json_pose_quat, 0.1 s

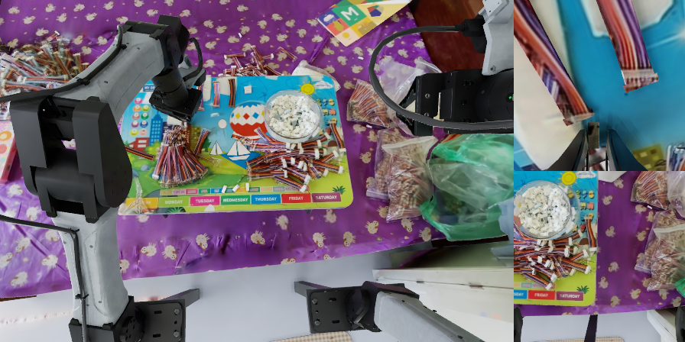R 278 -274 301, 46 2 -89, 1 -100 -1, 98. L 456 132 13, 2 -2 -100, -37 -93 1, 15. Camera 91 -6 612, 33 -5 -94, -6 -100 3
{"right": {"position": [0.278, -0.274, 0.301], "rotation": [0.008, -0.971, -0.003, -0.239], "gripper": 0.098}, "left": {"position": [0.456, 0.132, 0.013], "rotation": [0.010, 0.982, -0.191, 0.011], "gripper": 0.015}}

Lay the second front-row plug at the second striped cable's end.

{"left": {"position": [0.456, 0.133, 0.033], "rotation": [0.001, 0.982, -0.190, 0.010], "gripper": 0.014}}
